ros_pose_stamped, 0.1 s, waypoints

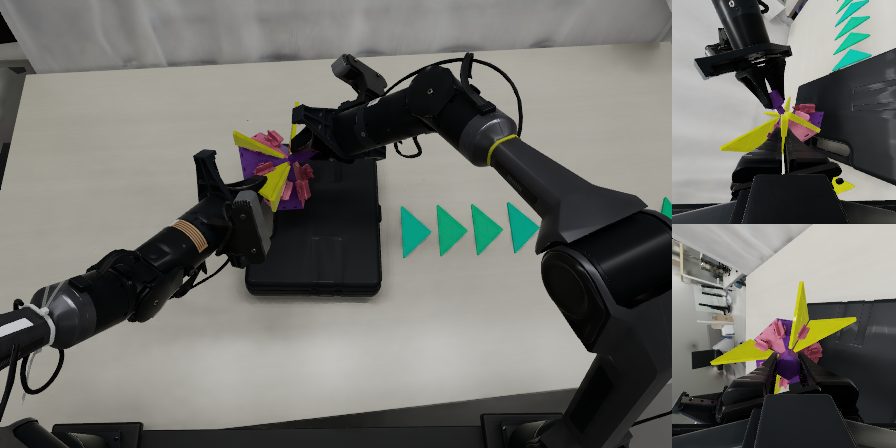R 402 8 189, 21 69 -69, 11 -72 -68, 26. L 334 74 194, 77 -52 -36, -52 -18 -84, 4. Camera -4 2 762, 44 -5 -90, -3 -100 4
right_pose: {position: {x: 0.4018, y: 0.0079, z: 0.1890}, orientation: {x: -0.920, y: -0.012, z: -0.116, w: 0.373}}
right_gripper: {position: 0.0260}
left_pose: {position: {x: 0.3345, y: 0.0745, z: 0.1936}, orientation: {x: -0.544, y: 0.622, z: -0.544, w: 0.147}}
left_gripper: {position: 0.0038}

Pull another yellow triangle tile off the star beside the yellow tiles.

right_pose: {position: {x: 0.4021, y: 0.0085, z: 0.1899}, orientation: {x: -0.921, y: -0.010, z: -0.116, w: 0.372}}
right_gripper: {position: 0.0000}
left_pose: {position: {x: 0.3147, y: 0.0850, z: 0.2034}, orientation: {x: -0.542, y: 0.619, z: -0.550, w: 0.147}}
left_gripper: {position: 0.0000}
